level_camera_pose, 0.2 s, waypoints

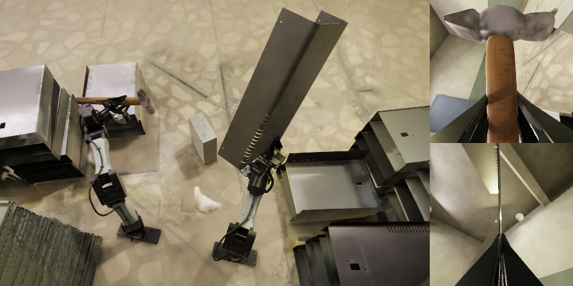R 178 706 452, 6 -100 4, 76 2 -65, 2. L -397 967 820, 65 1 76, 22 95 -21, 39. Camera 1364, 0 85 53, 100 0 0
R545677363506400504576502435002 L401742455565501576522595479039

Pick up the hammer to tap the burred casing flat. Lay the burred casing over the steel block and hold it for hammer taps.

R546680372505401514563492422000 L401742455565501576522595479000
